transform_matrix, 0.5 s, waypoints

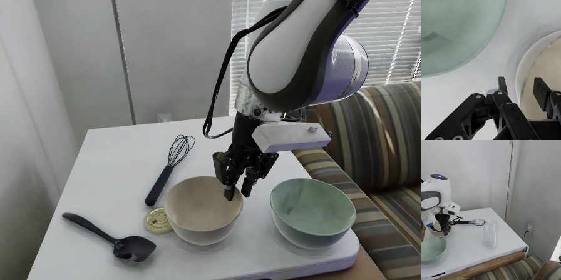R 604 140 68, 5 21 -98, 26 94 22, 38. Camera 321 471 447, 63 -58 -51, -69 -73 -2
matrix: -0.965 0.259 0.054 0.604 0.264 0.942 0.209 0.140 0.003 0.216 -0.976 0.068; gripper: 0.038

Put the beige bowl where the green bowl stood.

matrix: -0.965 0.256 0.057 0.610 0.262 0.942 0.211 0.142 0.001 0.218 -0.976 0.062; gripper: 0.000
